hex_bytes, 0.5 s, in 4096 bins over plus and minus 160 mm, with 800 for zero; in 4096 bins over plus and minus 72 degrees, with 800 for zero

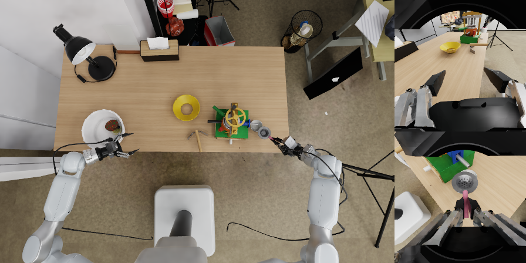R 412 1044 92, -50 74 45, 67 0 74, 12. L -322 1008 77, 85 37 37, 39 0 -92, 89. Camera 1127, 0 99 13, 100 0 0

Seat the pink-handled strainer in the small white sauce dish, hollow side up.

7818E28317EB80880EFFF8008008008008008001D8
